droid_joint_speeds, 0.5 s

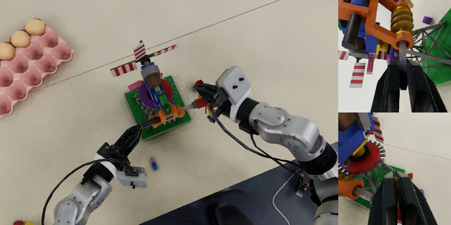R joints -35 -41 2 -22 62 57 -7, 356 -93 143, 76 52 -39, 52 -85 -11, 2. L joints -38 53 -42 8 28 -32 9, 324 58 110, 54 -83 -12, -25 -2 -97, 8. Camera 141 53 829, 26 -9 -96, -33 -94 0

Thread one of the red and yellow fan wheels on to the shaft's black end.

[-0.02, 0.06, 0.05, -0.01, -0.03, -0.01, -0.04, 1.00, 0.00, 0.00, 0.00, 0.01, 0.01, 0.00, 0.00, 1.00]
